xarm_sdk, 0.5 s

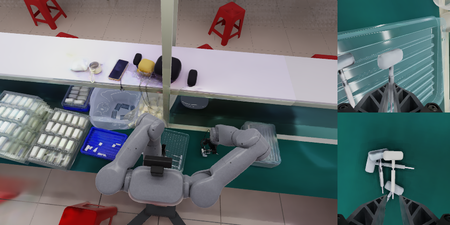R 327 -319 80, 0 1 -100, 99 14 0, 13. L 284 -6 49, 57 -23 -79, 75 -25 61, 4. Camera -106 -47 1334, 48 3 -88, 10 -100 1
right.set_servo_cartesian([327.1, -318.9, 80.3, 179.8, -0.3, 98.2])
right.set_gripper_position(135)
left.set_servo_cartesian([283.5, -6.1, 49.3, 142.2, 1.9, 70.4])
left.set_gripper_position(46)

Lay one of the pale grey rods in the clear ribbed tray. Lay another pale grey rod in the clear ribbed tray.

right.set_servo_cartesian([324.8, -313.0, 53.4, 180.1, -0.2, 98.0])
right.set_gripper_position(132)
left.set_servo_cartesian([281.1, -9.2, 35.6, 142.1, 2.0, 70.2])
left.set_gripper_position(0)
